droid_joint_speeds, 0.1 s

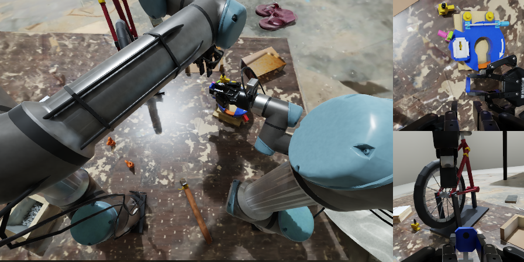R joints 69 -79 147 -195 -20 138, 479 -79 221, 54 80 -28, 80 -59 -14, 31. L joints 49 -73 75 -88 -104 -188, 494 -37 305, -22 -14 -97, -51 -83 24, 26. Camera 82 12 780, 36 -3 -93, -1 -100 2

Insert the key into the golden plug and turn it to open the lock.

[0.00, 0.00, 0.00, 0.00, 0.00, 0.01, 1.00, 0.01, 0.02, -0.04, 0.01, -0.02, 0.02, 0.70]
